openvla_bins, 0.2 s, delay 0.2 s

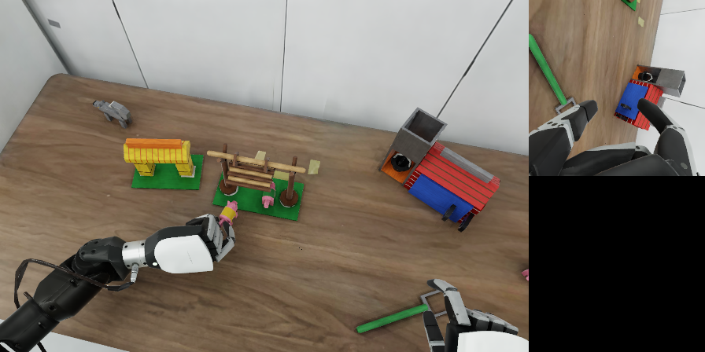R 247 186 571, -3 -36 93, -1 -93 -36, 43, tips -10 123 180, -8 187 174, -12 129 110, -34 125 105, -51 127 109. L -84 89 757, 37 -45 81, 92 32 -24, 7, tips 49 143 167, 45 171 161, 41 132 105, 62 129 97, 78 128 96. Camera 764, 0 -48 -88

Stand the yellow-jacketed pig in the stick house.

128 128 128 128 128 128 127 128 128 128 128 128 128 128 128 128 128 128 128 128 128 128 132 127 130 128 126 129 0 128 128 128 128 128 128 128 128 128 128 128 128 128 128 128
